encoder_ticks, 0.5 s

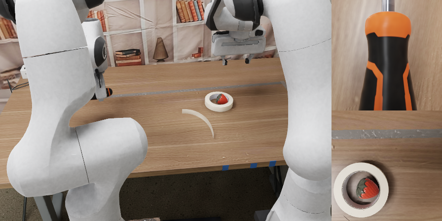R joints 38 29 -42 -111 25 130 28, 613 -260 198, -1 0 -100, 0 -100 0, 77. L joints 16 24 -13 -124 9 145 -60, 562 272 126, -2 0 -100, 98 18 -2, 38. Camera -449 139 773, 80 -9 -59, -12 -99 -1
2482,2374,1567,781,2331,3530,2365,77,2226,2317,1902,641,2151,3698,1370,38

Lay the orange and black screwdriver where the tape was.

2482,2374,1567,781,2331,3530,2365,78,2213,2240,1836,514,2170,3758,1478,33
